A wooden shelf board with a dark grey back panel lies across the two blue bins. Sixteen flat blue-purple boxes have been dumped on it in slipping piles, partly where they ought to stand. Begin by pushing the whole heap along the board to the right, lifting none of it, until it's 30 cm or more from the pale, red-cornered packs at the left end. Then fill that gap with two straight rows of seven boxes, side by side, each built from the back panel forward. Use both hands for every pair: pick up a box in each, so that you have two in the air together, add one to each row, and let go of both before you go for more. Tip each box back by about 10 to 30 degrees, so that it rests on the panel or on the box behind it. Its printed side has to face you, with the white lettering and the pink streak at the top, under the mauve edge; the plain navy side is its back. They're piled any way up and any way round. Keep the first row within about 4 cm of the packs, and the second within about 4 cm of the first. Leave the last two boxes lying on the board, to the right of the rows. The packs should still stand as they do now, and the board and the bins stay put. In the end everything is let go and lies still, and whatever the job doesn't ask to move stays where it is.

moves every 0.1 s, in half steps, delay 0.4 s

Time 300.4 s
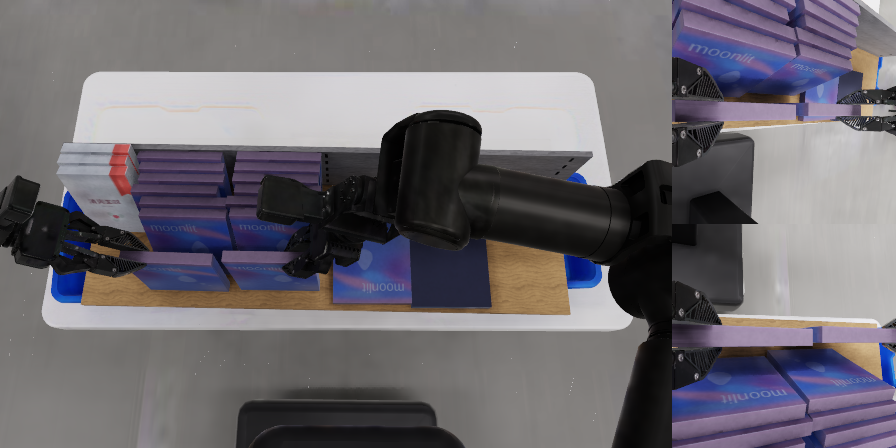C573 R480690297450586493503510599018e584625277 L424688298576564491497489401018e369608230

R498508510 L500508510
R499510512 L499512512
R500508508 L498512508
R501504504 L497508503
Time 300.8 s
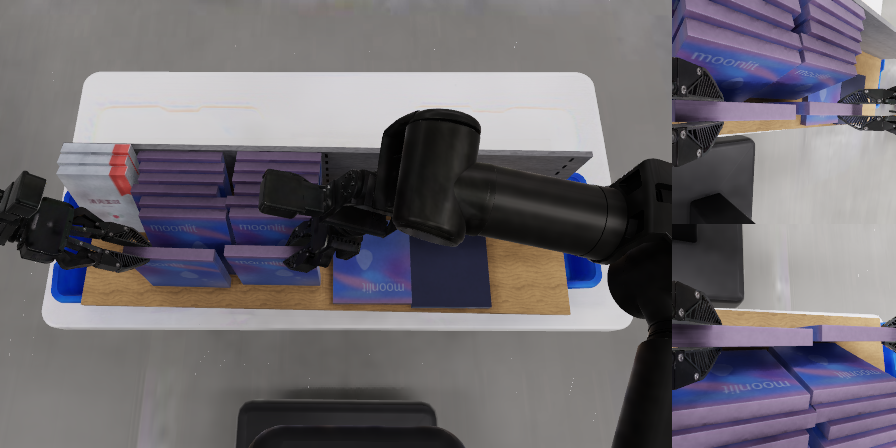C573 R480691299450586492503510599018e583625278 L424690300576564490497489401018e371607234

L498506501
L496504499
L496504499
L496504499
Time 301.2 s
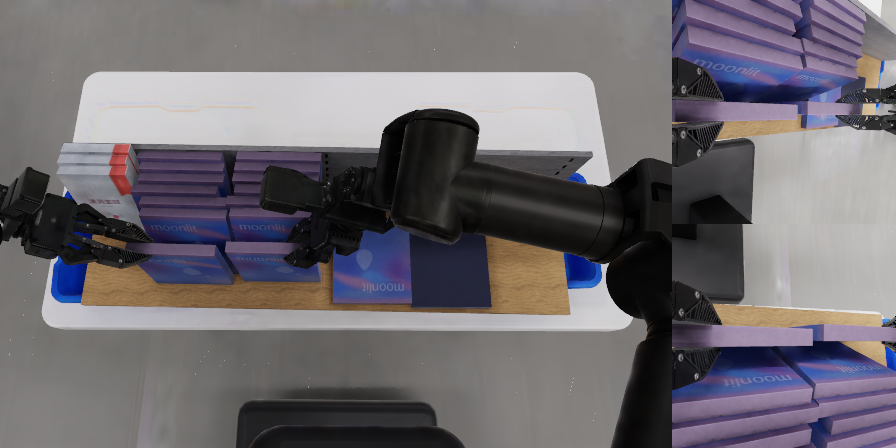C573 R480692300450586493503510599018e583625278 L425690301576564490496489401018e372606237

L498504500
L498504500
L498504500
L498504500
L498504500
L498504500
L498504500
L498504500
R500500500500500500514 L498504500498498501514
R500500500500500500508 L498504500498498501507
R500500500500500500506 L499504498498500501505
L502496499
L502496500
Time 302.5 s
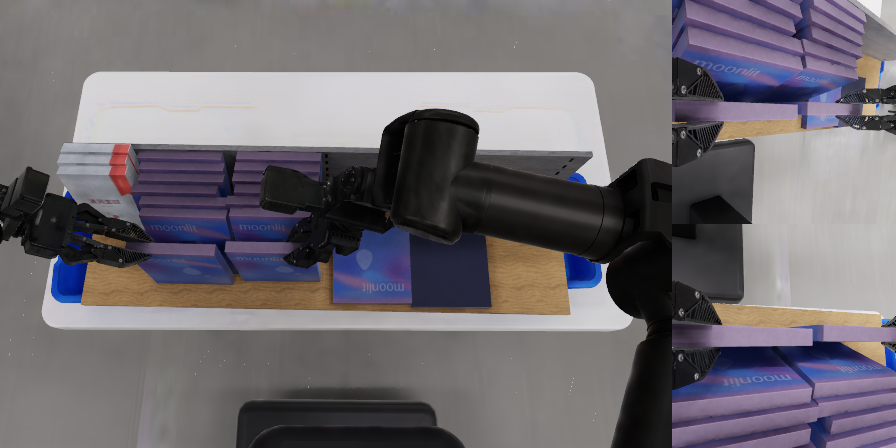C573 R480692300450586493503510599019e583625278 L424691302576564491497489401019e372606237

hold
R502498507496500501500 L498496508494500499500
R505494515489500502500 L494496515490500500500
R507494522488500499500 L491498519489502502500
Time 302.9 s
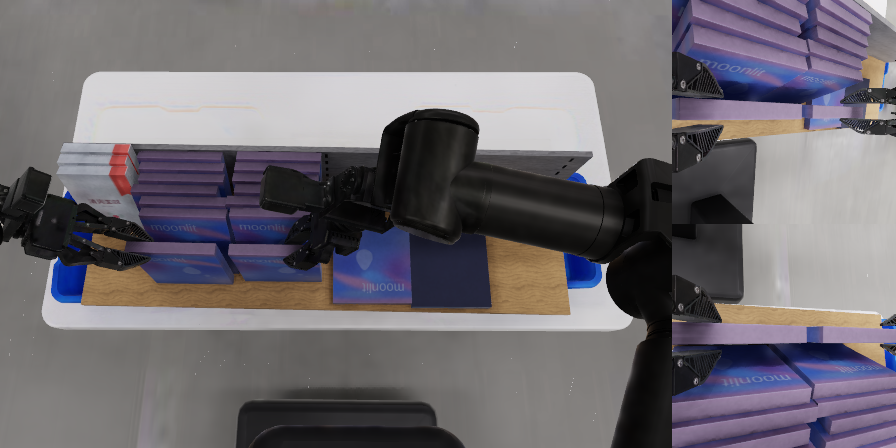C573 R480692300450586493503510599025e583625278 L424691301576565490497488401025e372606238

R505494522488500499500 L491498519487500501500
R506490520488500499500 L488494518489500502500
R511486521490502500500 L480492516491500502500
R514476518 L474484512
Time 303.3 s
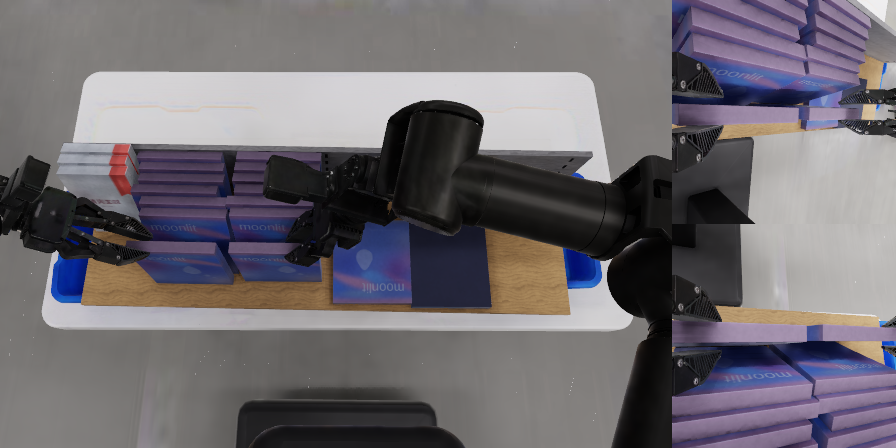C573 R481691303449585486502518598025e582623278 L423690304576563485497481402025e374605243

R518470512 L471480510
R528454513 L460468513
R532442512 L449458515
R520460511 L466472512
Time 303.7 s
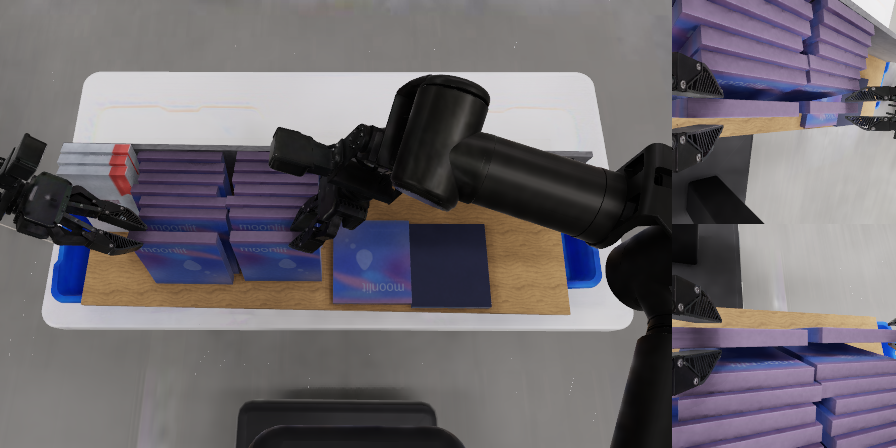C573 R483688306449584481503524597025e582620279 L420688306576563482496476403025e376604247

R505484505 L488490507
hold
hold
hold
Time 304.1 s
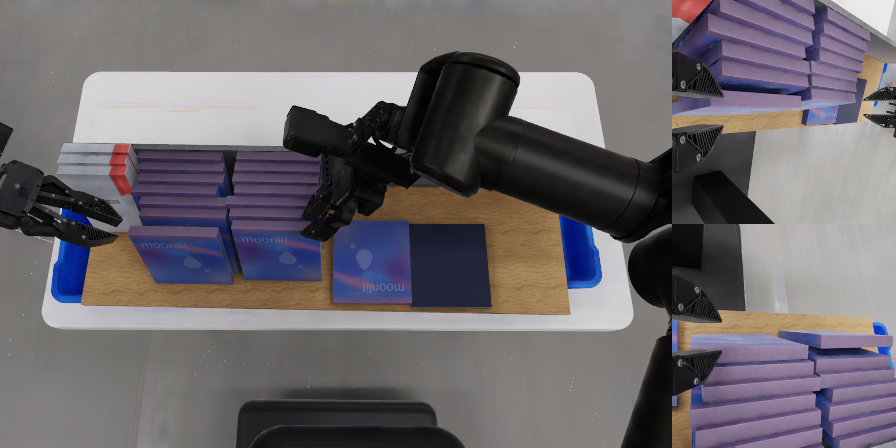C573 R488680308449584482503523597025e585616278 L413682308576563482497476403025e376603247

hold
R517486490500498500535 L474510490500500500535
R531474481500498500535 L452522478500500500534
R532472485500500500526 L452528478500498502526
R523478489500500500510 L469500484500498502509
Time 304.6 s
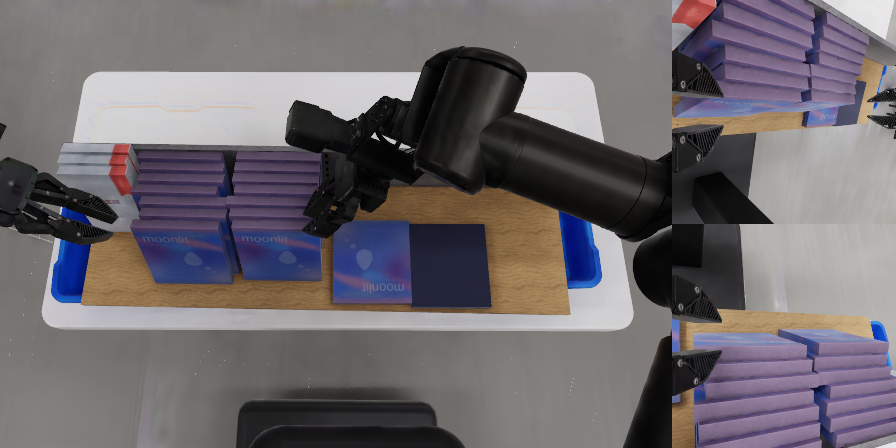C573 R488679308449584481503524597029e587614277 L412682308576563482497477403029e376604246

R518484492 L478476489
R516486494 L485470494
R512488493 L489478495
R510490494 L491484494
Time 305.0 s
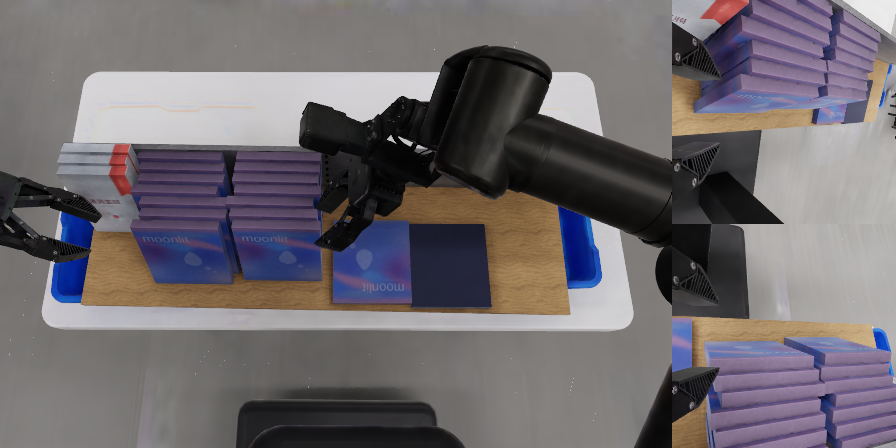C573 R494675304449584480502524597058e590612276 L404683304575564483497477403059e375606244

R509492498 L493486494
R509492498 L493488494
R507492498 L493490494
R507492498 L493490494
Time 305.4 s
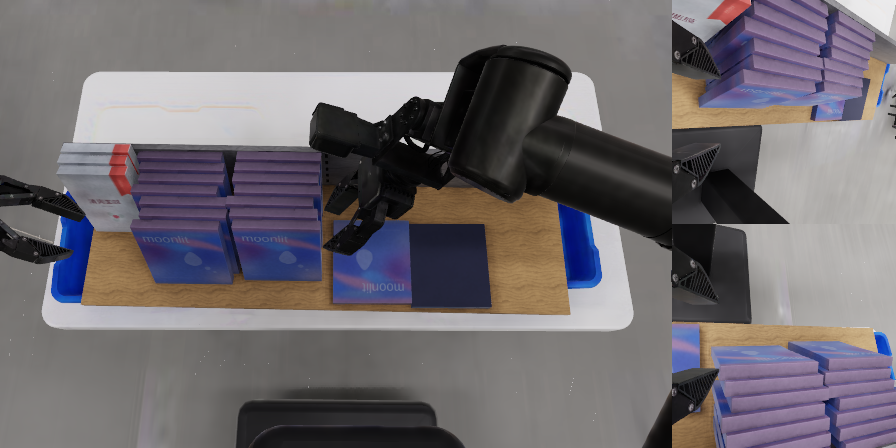C573 R496673303449584480502524597059e593611274 L401679304575564483497477403059e374605242

R507492498 L495490495
R504496499 L497494497
hold
hold
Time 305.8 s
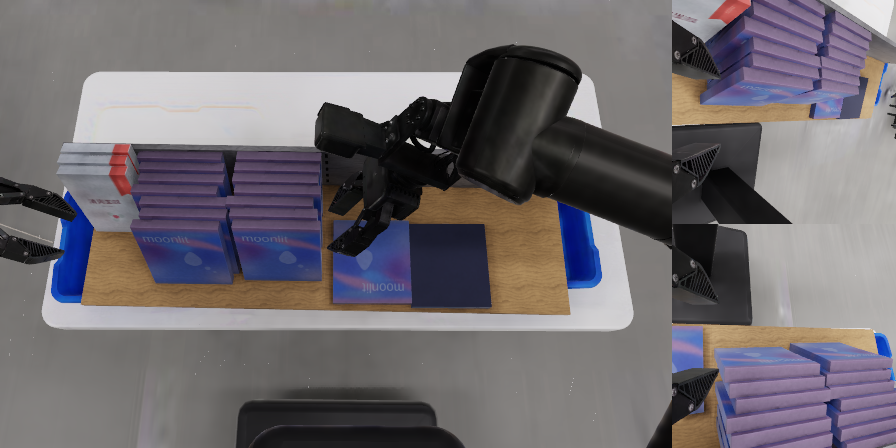C573 R497672303449584480502524597059e594611274 L400676303575564483497477403059e373604240

hold
hold
hold
hold
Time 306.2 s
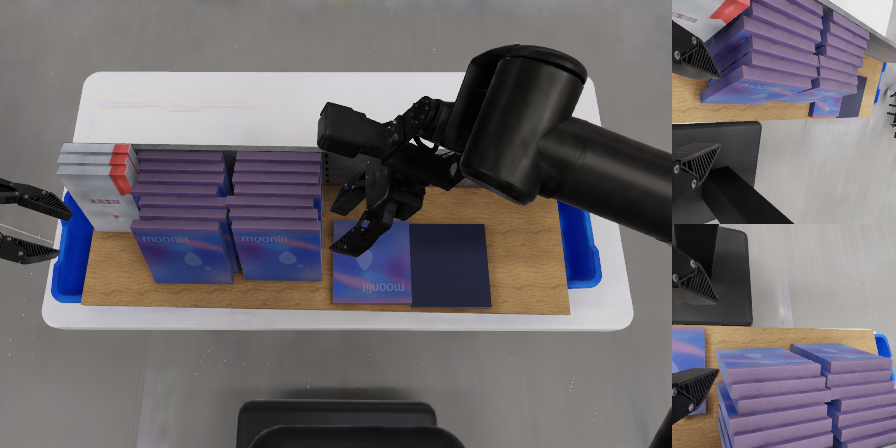C573 R498671302449584480502524597059e594610273 L400675303575563483497477403059e373604240

hold
hold
hold
hold
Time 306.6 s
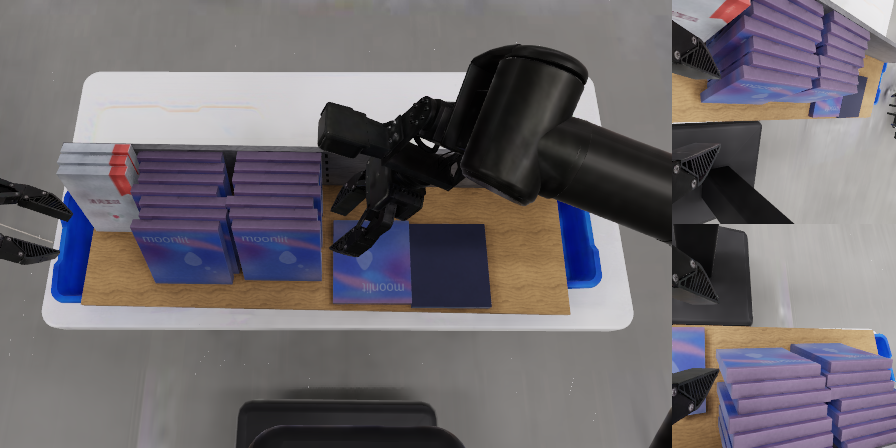C573 R498671302449584481503524597059e595610273 L400675303575563483497477403059e373604240

hold
hold
hold
hold
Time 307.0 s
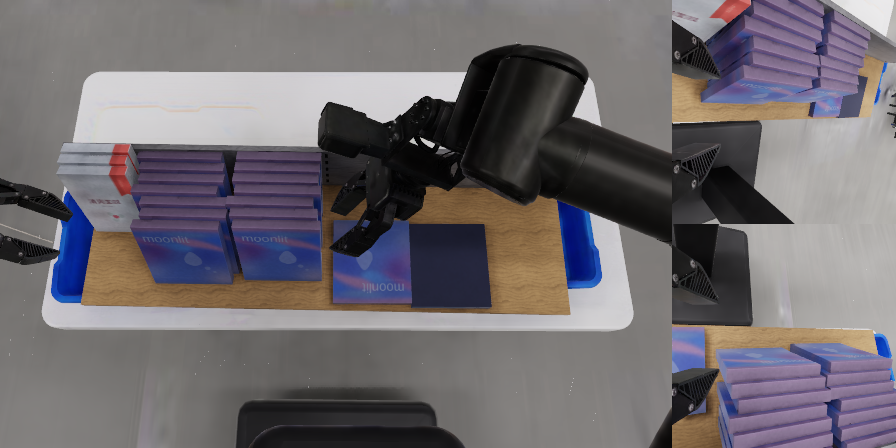C573 R498671302449584481503524597059e595610273 L400675303575564483497477403059e373604240

done
